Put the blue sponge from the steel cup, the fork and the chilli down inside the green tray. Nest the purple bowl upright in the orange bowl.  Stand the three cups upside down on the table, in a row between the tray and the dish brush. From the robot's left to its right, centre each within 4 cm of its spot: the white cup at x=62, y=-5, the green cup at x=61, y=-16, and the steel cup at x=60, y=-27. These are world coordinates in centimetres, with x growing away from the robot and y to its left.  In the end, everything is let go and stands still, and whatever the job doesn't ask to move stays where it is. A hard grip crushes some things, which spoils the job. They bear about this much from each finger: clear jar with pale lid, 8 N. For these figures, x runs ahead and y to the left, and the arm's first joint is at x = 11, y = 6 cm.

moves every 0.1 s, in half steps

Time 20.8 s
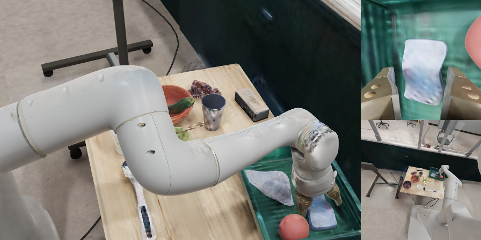C543 R589737424529595509407530480078e483634394

hold
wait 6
R496476500
R494454499
R482416505
R469394510503504499500
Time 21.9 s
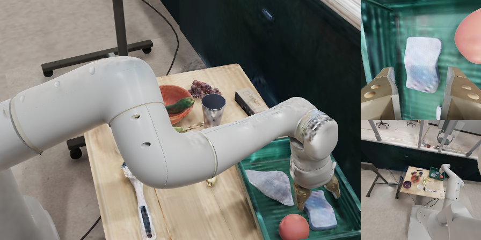C543 R587730424528596509407529479078e481629393

R449390525508514502496
R428400537513522506500
R409426552516528512490
R402446558517536515492
R396470562515538516488
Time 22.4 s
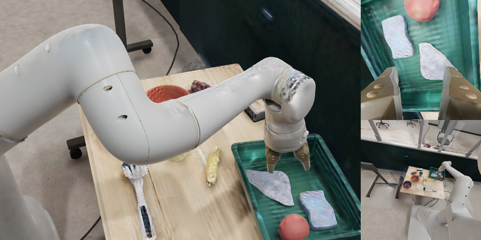C543 R564709436522597514403520510066e471608387

R395480564512538517492
R394488565509538518489
R396492566508538517492
R395494568504540515488
R394494570501540516491
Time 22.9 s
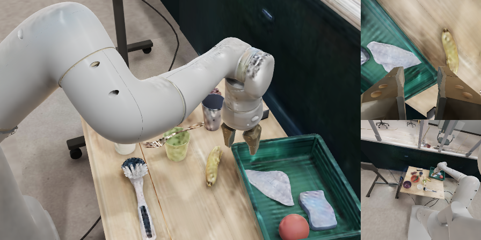C543 R537708451511598513413503549048e465598388

R394494572498538514488
R393494569497538512492
R392494571496536509490
R394496572492536507493
R400502568493524506493
